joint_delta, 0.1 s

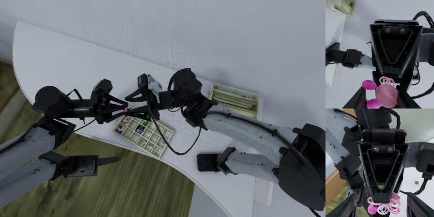R joints 43 85 41 32 -53 6, 186 53 225, -12 98 -13, 96 8 -26, 52. L joints -22 67 17 49 67 -104, 183 69 214, 2 -100 -1, 27 0 96, 30. Camera 43 -16 668, 29 -8 -95, -2 -100 7

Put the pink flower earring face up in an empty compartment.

R510509504493516494494 L500500500500500500496
